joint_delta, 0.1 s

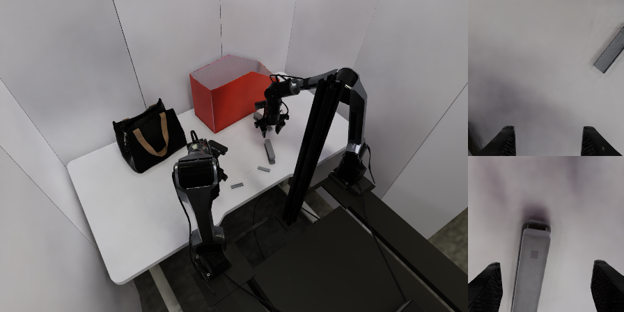R joints 21 107 -68 -2 57 40, 311 -170 80, -2 -1 -100, -26 -97 2, 56. L joints -27 88 -43 -14 38 52, 241 151 87, 8 -23 -97, -93 -37 1, 39. Camera -331 437 992, 53 -35 -78, -55 -84 0

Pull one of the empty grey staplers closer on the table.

R531472543502486574501 L500500500500500500501
